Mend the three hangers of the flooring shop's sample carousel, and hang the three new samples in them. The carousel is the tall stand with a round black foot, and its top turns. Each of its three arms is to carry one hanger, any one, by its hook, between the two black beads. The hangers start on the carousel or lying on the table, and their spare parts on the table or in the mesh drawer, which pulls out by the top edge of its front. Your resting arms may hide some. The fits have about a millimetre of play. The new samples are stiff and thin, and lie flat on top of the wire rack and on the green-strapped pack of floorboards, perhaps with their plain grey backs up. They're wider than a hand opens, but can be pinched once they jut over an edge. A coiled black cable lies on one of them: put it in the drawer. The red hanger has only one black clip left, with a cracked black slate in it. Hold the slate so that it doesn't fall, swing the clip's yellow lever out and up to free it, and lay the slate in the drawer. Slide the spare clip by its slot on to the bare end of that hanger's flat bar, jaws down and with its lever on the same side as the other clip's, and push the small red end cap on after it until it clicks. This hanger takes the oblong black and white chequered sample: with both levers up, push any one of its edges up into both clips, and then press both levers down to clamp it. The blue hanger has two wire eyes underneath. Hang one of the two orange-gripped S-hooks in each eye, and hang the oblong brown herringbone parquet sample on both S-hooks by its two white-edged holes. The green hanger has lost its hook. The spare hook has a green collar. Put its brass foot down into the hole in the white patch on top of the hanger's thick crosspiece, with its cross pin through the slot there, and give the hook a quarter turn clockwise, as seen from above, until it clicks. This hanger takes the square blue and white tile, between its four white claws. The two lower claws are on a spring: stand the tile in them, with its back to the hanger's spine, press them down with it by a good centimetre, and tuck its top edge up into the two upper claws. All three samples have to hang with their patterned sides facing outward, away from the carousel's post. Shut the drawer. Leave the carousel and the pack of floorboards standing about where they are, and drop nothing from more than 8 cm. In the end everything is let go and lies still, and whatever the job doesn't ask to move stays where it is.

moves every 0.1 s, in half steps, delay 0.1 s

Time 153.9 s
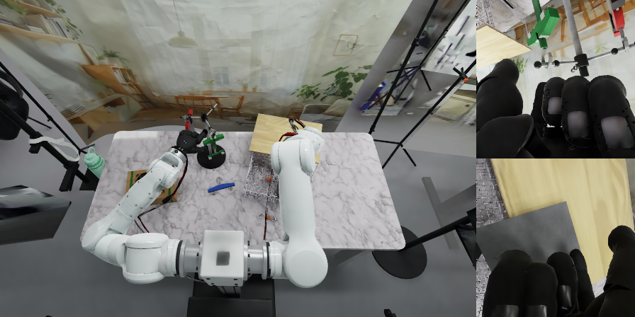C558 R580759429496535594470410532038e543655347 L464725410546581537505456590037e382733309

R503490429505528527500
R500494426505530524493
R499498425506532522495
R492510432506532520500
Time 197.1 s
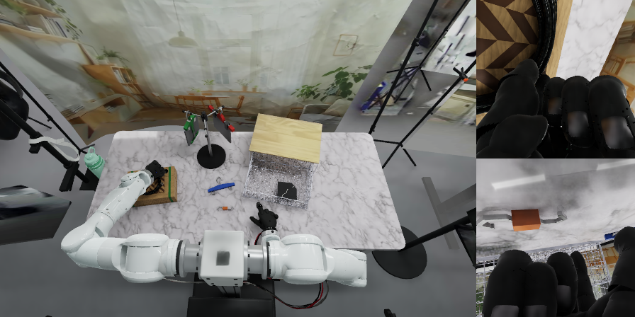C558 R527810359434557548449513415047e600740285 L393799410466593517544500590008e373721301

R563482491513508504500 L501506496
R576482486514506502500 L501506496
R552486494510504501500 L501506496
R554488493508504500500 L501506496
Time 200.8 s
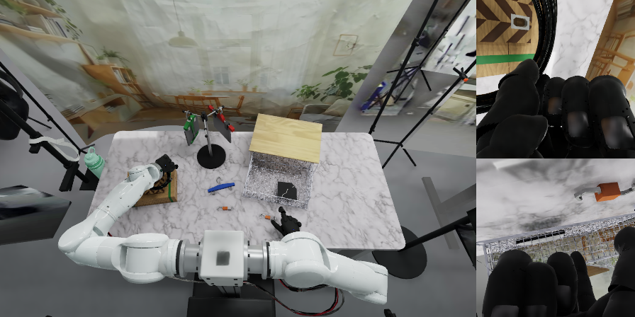C558 R550804353435547560444523420047e607729274 L413784409468593519552500585008e372720302

L551492498500508500496
L561490499500510500496
L579488500500512500496
L552492500500506500496
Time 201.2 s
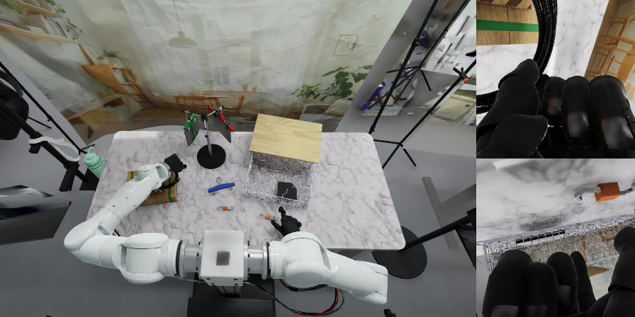C558 R550804353435547560444523420047e607729274 L424782409469593521557501582008e375723305

L552490500500508500496
L561490499500510500496
L579486500501512499496
L551492498500506500496
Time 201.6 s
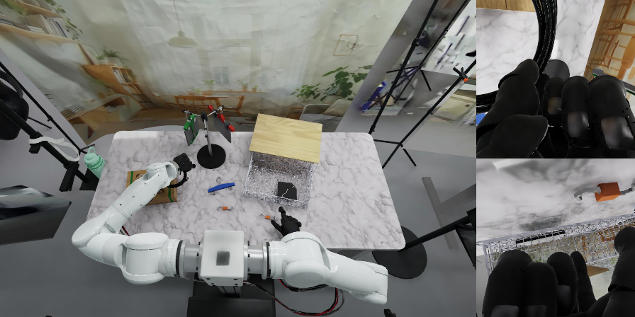C558 R550804353435547560444523420047e607729274 L436780409470593523562500579008e378727308

L552490500500508500496
L564488499500510500496
L579486500501512499496
L550490500500506500496
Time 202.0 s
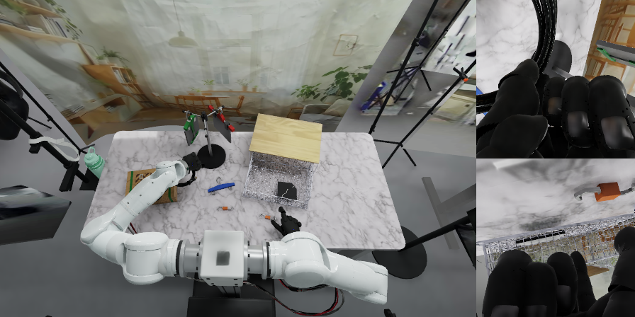C558 R550804353435547560444523420047e607729274 L447778409472593525566500575008e382731312

L550490500500506500496
L564490499500510500496
L579488497500512500496
L550490500500508500496
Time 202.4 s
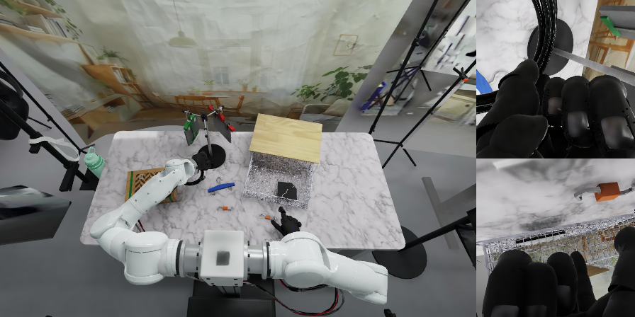C558 R550804353435547560444523420047e607729274 L458776409473593526570501572008e387734317

L550490500500508500496
L562490501500508500496
L581486499501512499496
L550492500500508500496
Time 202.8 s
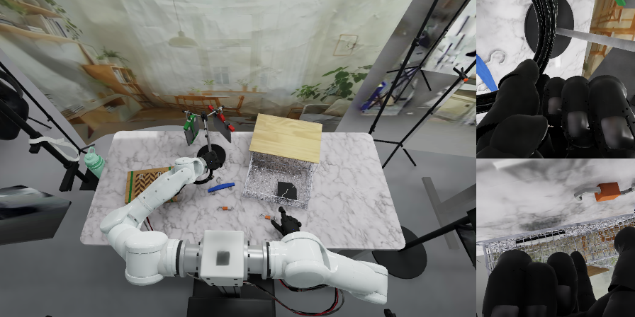C558 R550804353435547560444523420047e607729274 L470773409475593528574500567008e393737322

L547492500500506500496
L559490501500508500496
L578486499500512500496
L548492501500508500496
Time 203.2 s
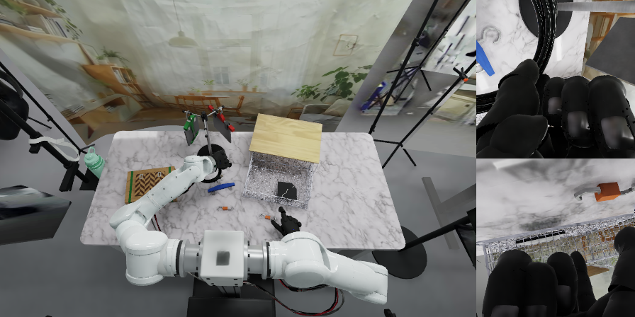C558 R550804353435547560444523420047e607729274 L481771409476593529577500563008e400739327

L550492500500506500496
L561492499500508503496
L579486497500512500496
L550490500500508500496
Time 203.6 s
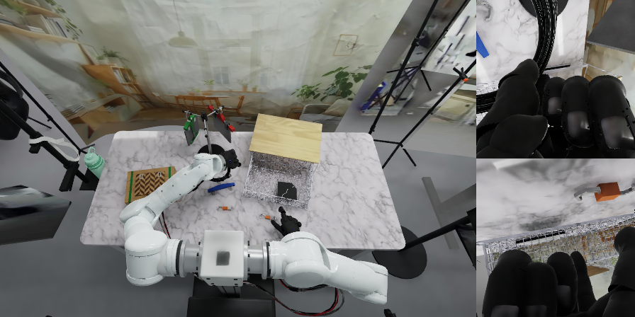C558 R550804353435547560444523420047e607729274 L493769409478593530581500559008e408740332

L547494500500506500496
L559496498501508501496
L579492495501512501496
L549494497500508500496
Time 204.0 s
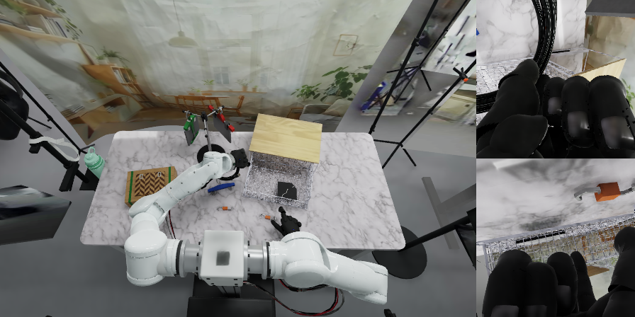C558 R550804353435547560444523420047e607729274 L504768408479593531584500554008e415740336

L548496498500506500496
L561500497500508500496
L579496492500512500496
L548498496501508501496
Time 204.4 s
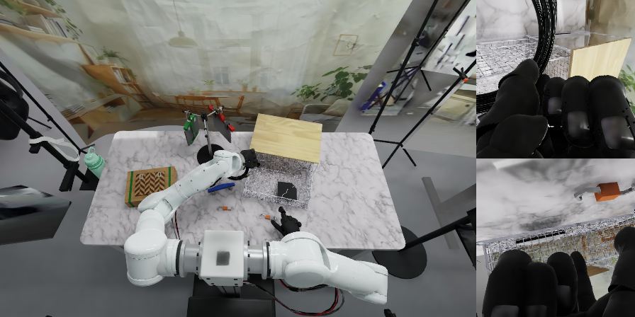C558 R550804353435547560444523420047e607729274 L515767408482593532587500550008e424739339

L549498497501506501496
L561500497499508501496
L579496492500512500496e555478524
L549498497501506501496e530482517
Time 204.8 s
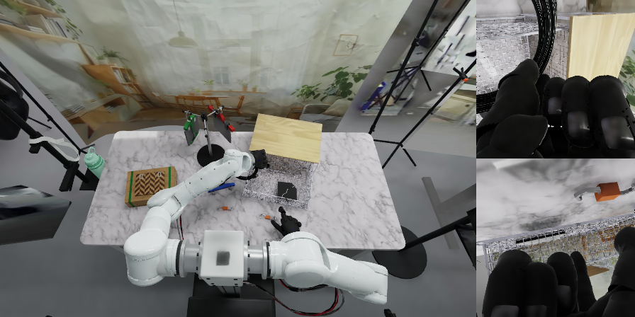C558 R550804353435547560444523420047e607729274 L527767407483593533589500545008e432737342

L549498497501506501496
L561500497500508500496
L578496493500512500496
L548498496501506501496
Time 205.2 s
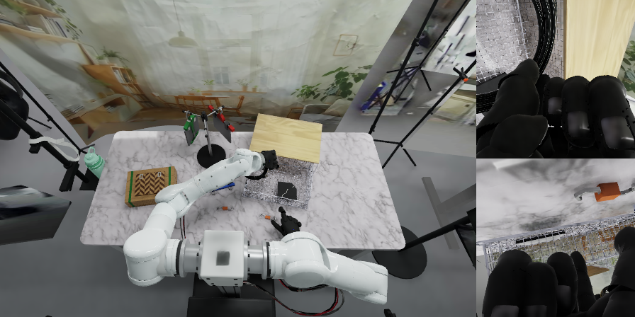C558 R550804353435547560444523420047e607729274 L538767407485593534592500540008e440734345

L548502496501506501496
L561510497499508501496
L566508494500510500496
L548530496501508501496
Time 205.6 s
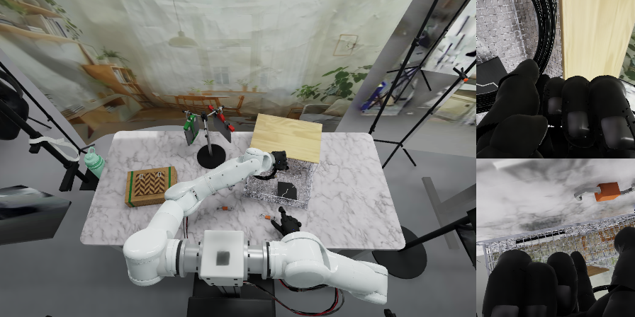C558 R550804353435547560444523420047e607729274 L549768406487593535594500535008e449731346

L538556497501506501496
L520546497
L507550496
L503562497
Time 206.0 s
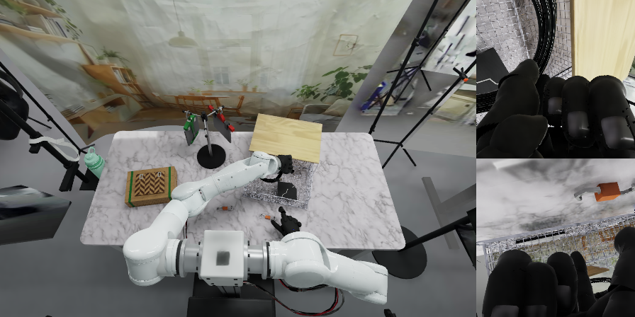C558 R550804353435547560444523420047e607729274 L554776406488593536594499533008e454730345

L500572494
L500572494497502503496
L501574496
L500572497
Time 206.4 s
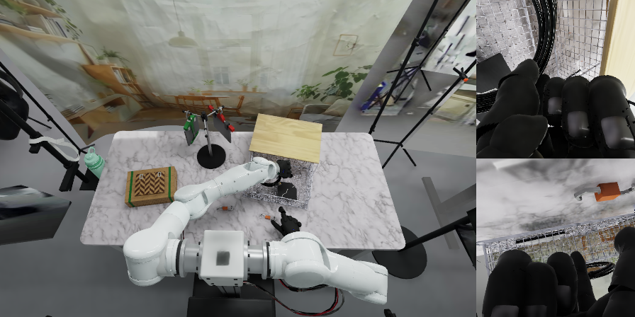C558 R550804353435547560444523420047e607729274 L554790406488593535595500532008e456732343

L500568494
L500560494500502500496
L500552494
L500544497
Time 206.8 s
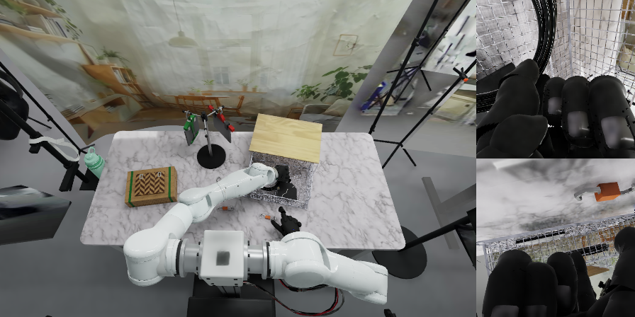C558 R550804353435547560444523420047e607729274 L554801406489593535595499532008e460733341

L501534496
L501526496
L501522496
L501520496
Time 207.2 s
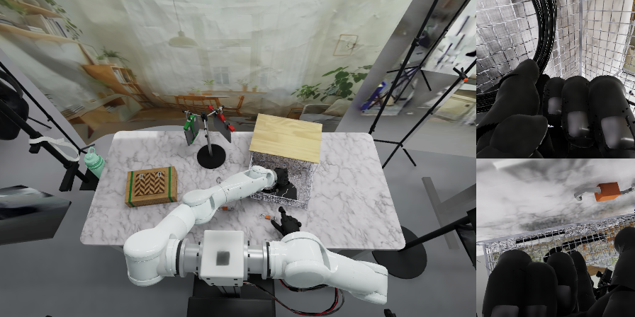C558 R550804353435547560444523420047e607729274 L554807406489593535595500532008e463733339

L501518496
L501518496
L501518496
L501516496
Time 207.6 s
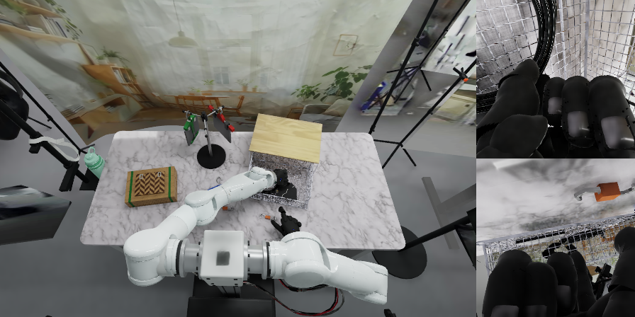C558 R550804353435547560444523420047e607729274 L554810406489593535595500532008e465733338

L501508496500502503514
L501504496500502503511
L501504496499502501506
L503502497
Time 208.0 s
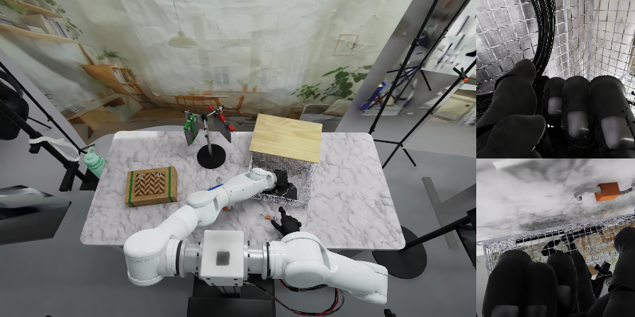C558 R550804353435547560444523420047e607729274 L554811406488593535595500531013e467733338

hold
hold
hold
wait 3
L501496499500500500512
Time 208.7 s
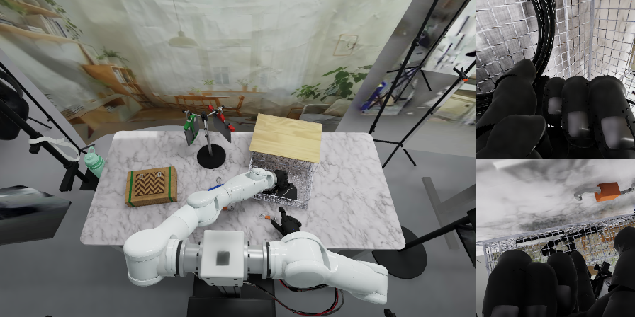C558 R550804353435547560444523420047e607729274 L554811406488593535595500531013e466733338

L500490500500500500512
L497452500500500500511
L497414503501498499506
L493406507500492492505
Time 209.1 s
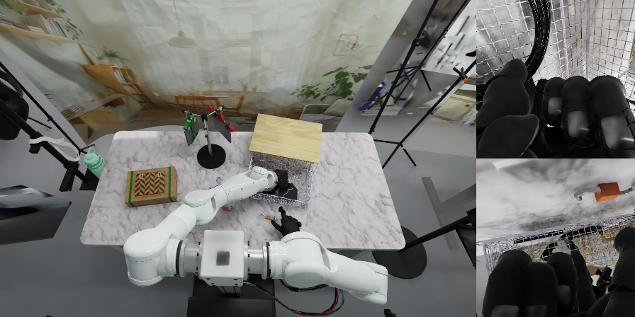C558 R550804353435547560444523420047e607729274 L554803405487593535595502531027e461734340

L482422508497484486500
L464444510492476482500
L459454506488474478500
L451456506488472478500
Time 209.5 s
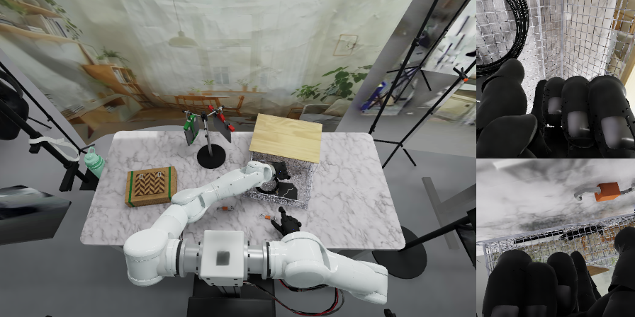C558 R550804353435547560444523420047e607729274 L549790406493596529589493545029e449738341

L446454507489470476500
L445454506489470476500
L442456506488470478500
L441460505487470479500
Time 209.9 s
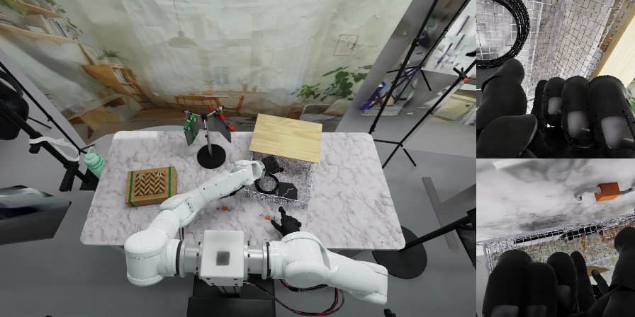C558 R550804353435547560444523420047e607729274 L538780407503598521576484563029e439744337

L438462505487470479500
L438468505489470479500
L435472505489470479500
L435482502488470481500
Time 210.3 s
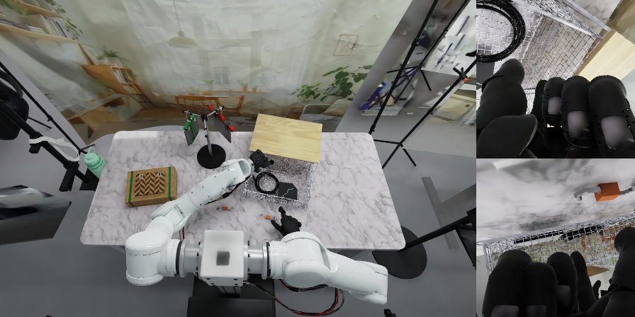C558 R550804353435547560444523420047e607729274 L526773408514598514559481579029e431748331

L435488502487470482500
L436498501487470482500
L435504499488470481500
L435514497487470482500
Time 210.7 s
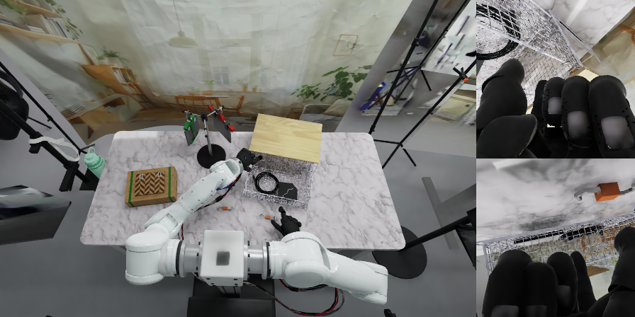C558 R550804353435547560444523420047e607729274 L514772408524596510538481590029e425753323

L433522495487468482500
L435532494487468482500
L435542491487470482500
L456530494491482489500
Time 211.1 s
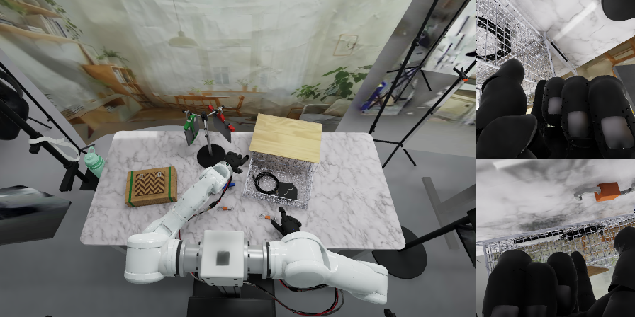C558 R550804353435547560444523420047e607729274 L502777407535593508516486598029e421757314

L459536491493484493500
L453542492494478489500
L449550488493478490500
L450552486491478492500
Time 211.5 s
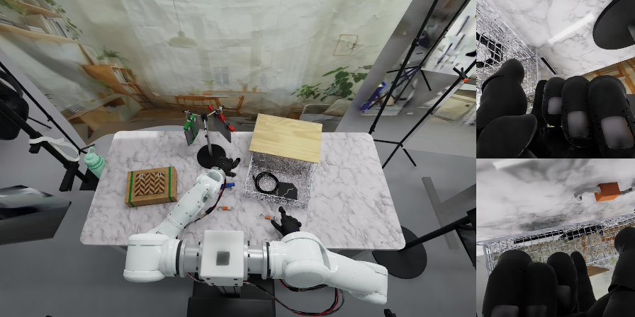C558 R550804353435547560444523420047e607729274 L494785406540591509503489599029e418759306

L449552488493478490500
L447556486493478490500
L444560483493476490500
L447558483493476490500
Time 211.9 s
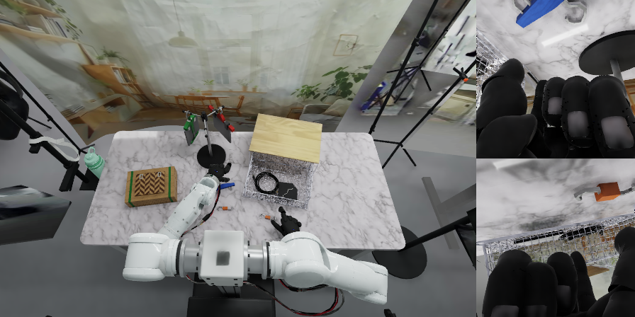C558 R550804353435547560444523420047e607729274 L485794404545588512487493599029e417760297

L451554485493480493500
L466536490496486496500
L474528492496488496500
L476524494497488494500
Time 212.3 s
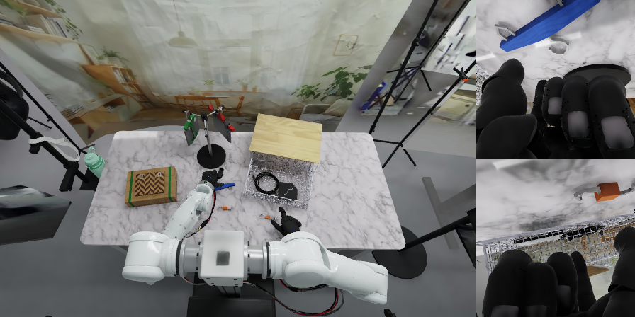C558 R550804353435547560444523420047e607729274 L478802401547587514476497597029e417761291

L476524494497488494500
L479522494497490497500
L483516495497492497500
L487514496497492497500
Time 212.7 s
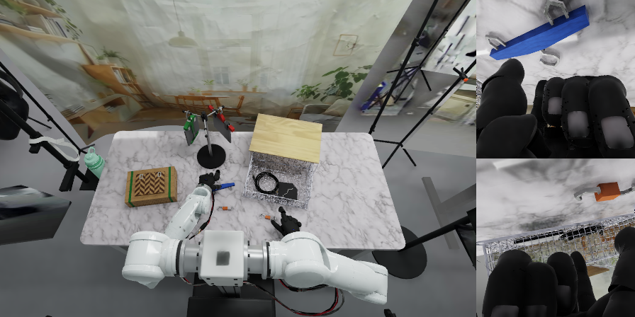C558 R550804353435547560444523420047e607729274 L474806400549586516470499595029e417761288

L486512498499492499500
L487512496499494499500
L486512498497494497500
L489510498497494497500
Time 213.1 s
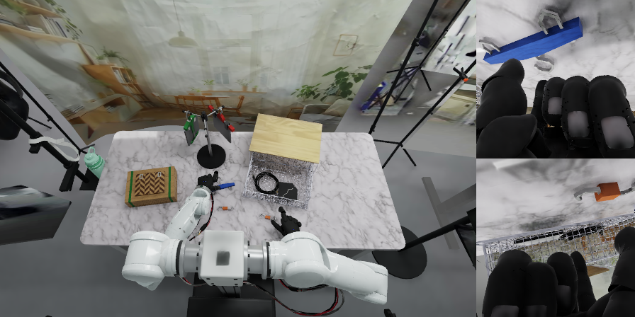C558 R550804353435547560444523420047e607729274 L472808400549585517467501594029e418762287

L493506499
L496504499
L494502500
L496502502
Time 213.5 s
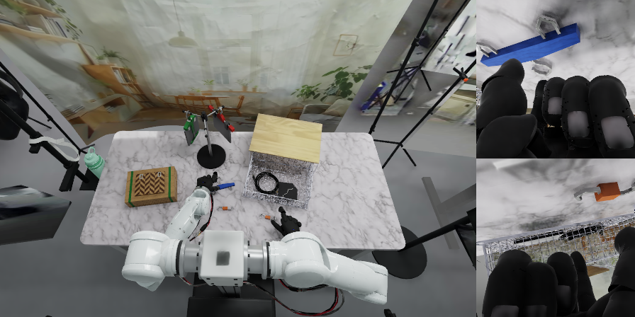C558 R550804353435547560444523420047e607729275 L472808400550585517465502594029e418762286

L497500500
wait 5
R505500530 L499524499501500501500
R510500559 L499546499504500501500
R515496560 L500548494
R514496552 L503540494499500501496
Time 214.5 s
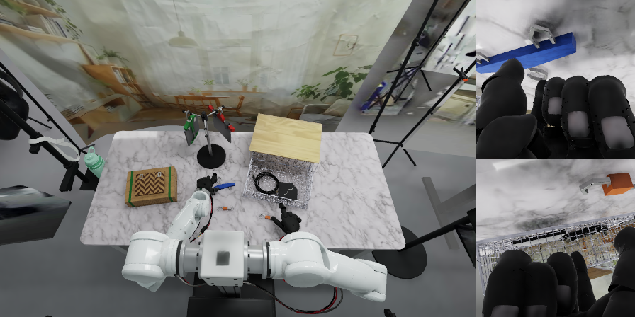C558 R551804361435547559444523420047e607730277 L471815400549585519465500594029e419762286

R513498551 L503534497
R516496565 L503522500500500500480
R518496574 L501506501500500500482
R516494562 L500502500500500500492
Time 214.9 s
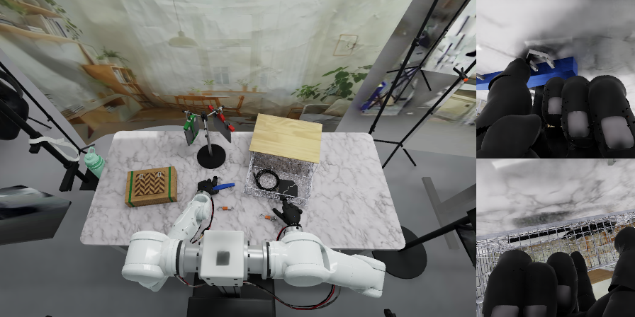C558 R554805372435548559444522420047e606731280 L471819399549585519464499593020e421762286

R516494562 L500502500500500500492
R518496569 L500502500500500500492
R516494562
R516494562
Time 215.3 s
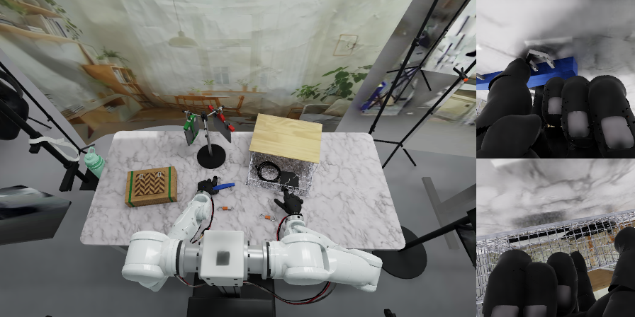C558 R556804383435547559444522420047e605733285 L471819399549585519464499593020e421762286

R518496569
R516494562
R516494562
R518496569
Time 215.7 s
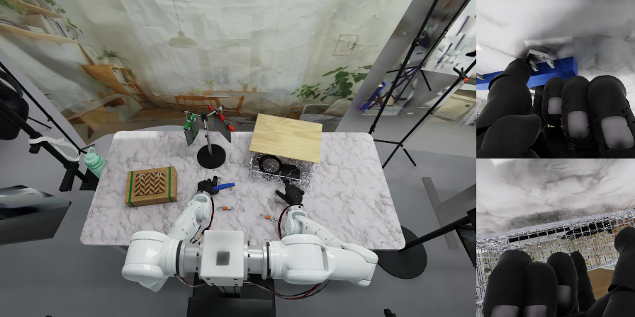C558 R559804394435547559444522420047e603736290 L471819399549585519464499593020e421762286

R518494557
R514494541e488512510
R510496534e489512506
R510496531
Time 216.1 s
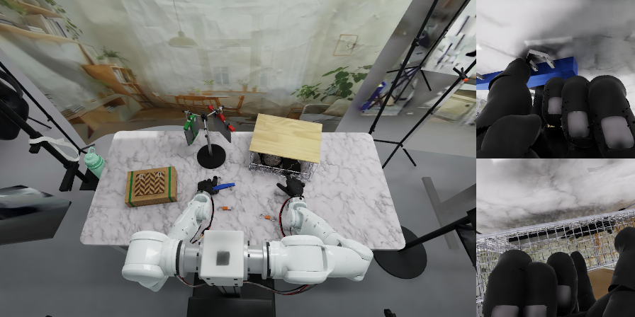C558 R561804404435547559444522420047e601738293 L471819399549585519464499593020e421762286

R510496531
R508498521
R505498510
R500498486
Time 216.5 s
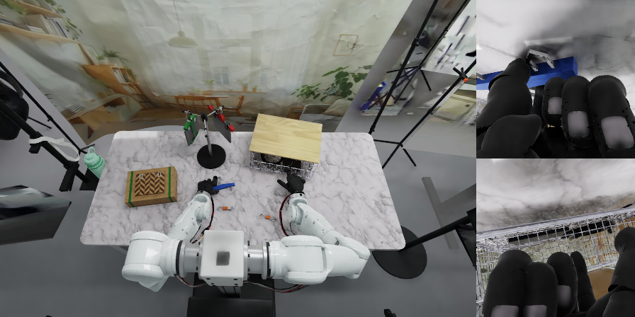C558 R562804407435547559444522420047e600739294 L471819399549585519464499593020e421762286

R496498472
R495502468
R496502472
R498502476
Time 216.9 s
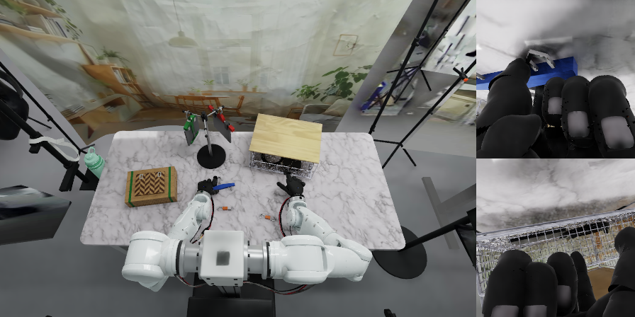C558 R560804402435547560444523420047e601738292 L471819399549585519464499593020e421762286

R499502480
R498500485
R498500485
R498502485
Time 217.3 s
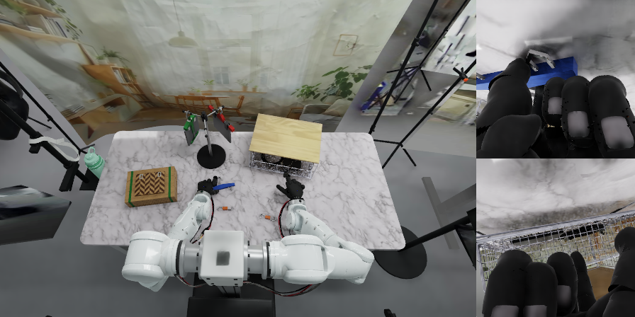C558 R559803399435547560444523420047e602737290 L471819399549585519464499593020e421762286

R501502484
R503502491
R503502497
hold
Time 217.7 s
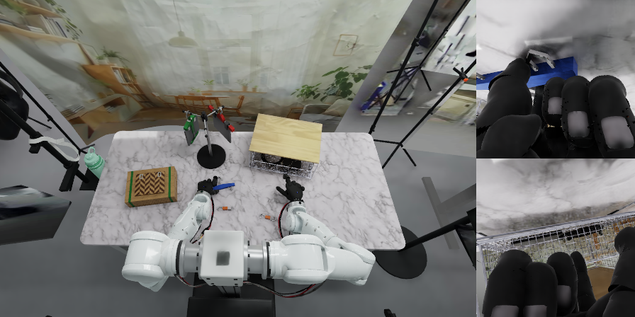C558 R559804397435547559444523420047e602737290 L471819399549585519464499593020e421762286

hold
R472478512496492513500 L500476500501500501490
R440454526494486527500 L499448501504500501490
R426430538494482533500 L497430509520502505490
R429428535494482533500 L495434511531502507490
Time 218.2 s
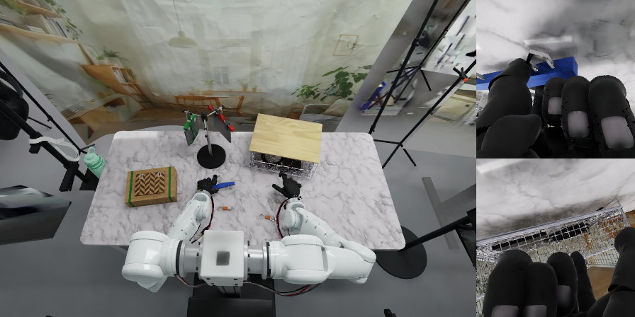C558 R550798400423539551448509415047e603736292 L471811400547585524464493593020e419762284

R433426533495482531496 L496442507534500507490
R430428531495482531500 L496442510537500507490
R430426531494482533500 L495440511537500507490
R427424531494482533500 L493440510536500509490
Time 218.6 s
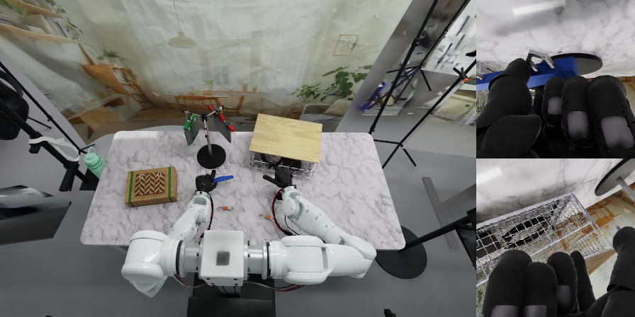C558 R536785406411522539459493409045e603735296 L470799403543578546465468588020e418761281

R430422531495482531500 L493438510537500510490
R430422528495482531500 L493438510537502510490
R430422525493480531495 L492440509534502510490
R431420524493480531495 L490440510534500510490
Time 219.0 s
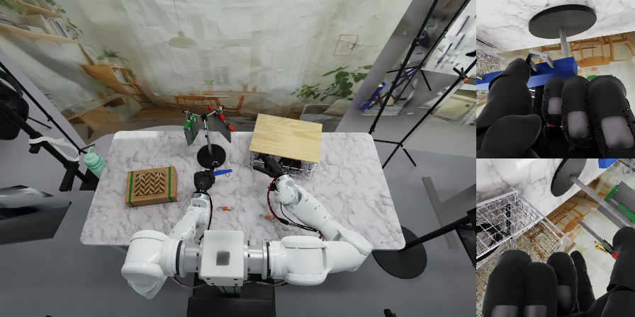C558 R521770411403503525475479405043e599737302 L468786405538566564469444577020e417761280

R436420525495482531500e468522531 L490438510537500510490
R436422525495482531500e463524534 L489436512537500510490
R437424523493482531500 L488432513537500510490
R437422523493482531500 L488430513537500510490
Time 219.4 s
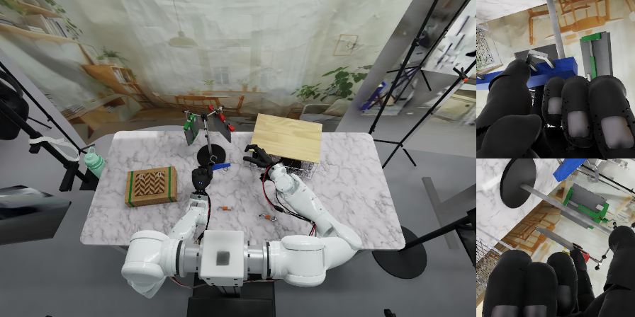C558 R508756415402482512494470405041e593741309 L466774407534550580474424559020e417761281

R437420521493482531500 L489430512539498511490
R436420519493482531500 L488430510539498511490
R464452513498490517500 L490432510537500510490
R489482506 L489430512536500512490
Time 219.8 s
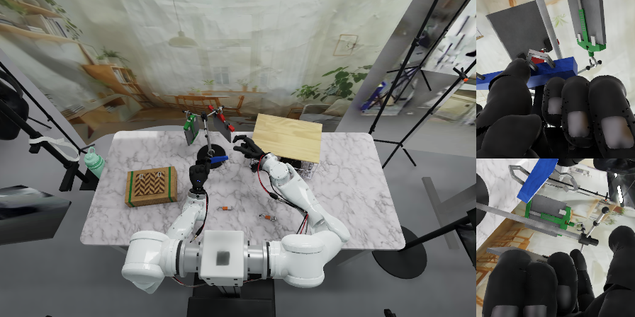C558 R496742417407464503511466407041e587743315 L464760409531529590480409536020e417761285

R503500503 L490432510536500512490
L490436507534498510490
L493460507523498508490
L495466509519500506490
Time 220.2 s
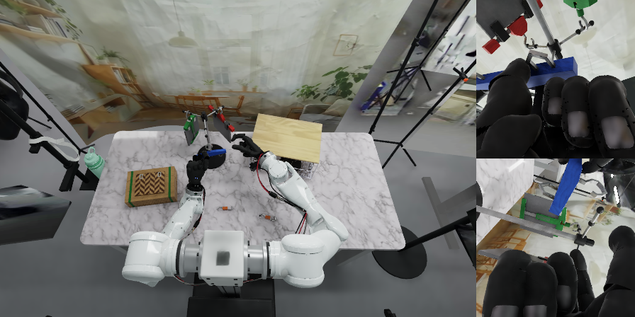C558 R496742418407464503510466407040e586743316 L462749410529512595486402516020e417761291

L495466509521500506490
L493466510521500506490
L496480516510500504490
L496490519
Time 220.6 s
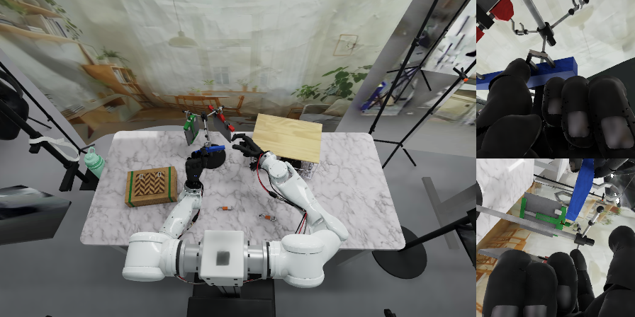C558 R496742418407464503510466407040e586743316 L461745412529502596490401505020e418761295

L499494516
L499494516
L499492516503500500490
L498492514
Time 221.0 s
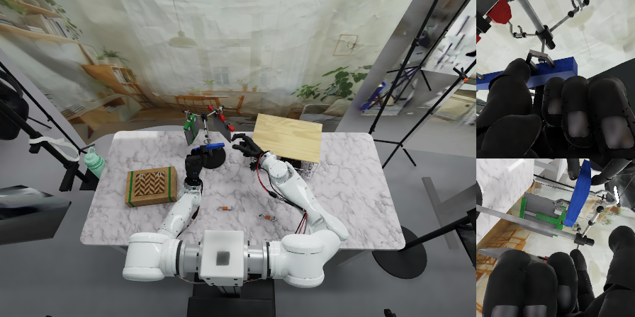C558 R496742418407464503510466407040e586743316 L461745416529502596491401505020e418761298

L499492510
L500494506
L501494501
L500494500
